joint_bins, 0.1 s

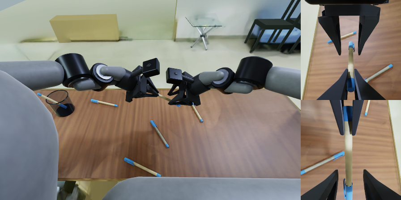R joints -45 62 -54 -134 21 30 -35, 439 -10 165, 19 65 -73, 97 1 26, 35. L joints -59 73 -69 -125 33 3 -35, 427 49 200, 16 -77 -62, -97 0 -26, 8. Torso joints 559. Base. Camera 66 61 538, 70 1 -72, 1 -100 0

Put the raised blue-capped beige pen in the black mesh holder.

126 135 130 129 122 114 114 102 125 136 128 128 129 126 121 0 128 128 128 128
